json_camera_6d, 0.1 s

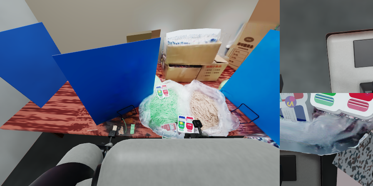R 345 299 621, 0 34 94, 100 1 0, 89. L -174 374 623, 3 46 89, 100 6 -6, 89. Base. Camera 792, 0 -70 -72
{"right": {"position": [0.345, 0.299, 0.621], "rotation": [0.010, -0.939, 0.344, 1.000, 0.010, -0.003], "gripper": 0.089}, "left": {"position": [-0.174, 0.374, 0.623], "rotation": [0.085, -0.887, 0.454, 0.996, 0.063, -0.063], "gripper": 0.089}, "base": [0.000, 0.000, 0.000]}

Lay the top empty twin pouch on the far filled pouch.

{"right": {"position": [0.345, 0.299, 0.621], "rotation": [0.010, -0.939, 0.343, 1.000, 0.009, -0.004], "gripper": 0.089}, "left": {"position": [-0.174, 0.374, 0.623], "rotation": [0.085, -0.887, 0.454, 0.996, 0.064, -0.063], "gripper": 0.089}, "base": [0.010, -0.001, 0.001]}
